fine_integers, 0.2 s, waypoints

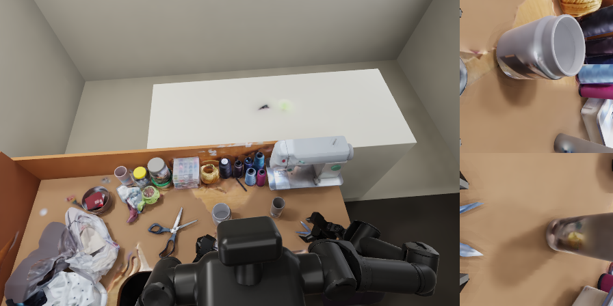R 259 -315 14, 38 54 -75, 82 -57 1, 82. L 213 102 76, 65 -41 -64, -53 -85 0, 106. Camera -94 38 1325, 53 -2 -85, -8 -100 -2
25947,-31484,1447,-23594,-12457,-8996,8244,21284,10176,7640,25478,-7359,11948,10620

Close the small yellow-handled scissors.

25834,-31495,962,-23586,-12469,-8958,8240,21260,10155,7633,25482,-7364,11959,10660
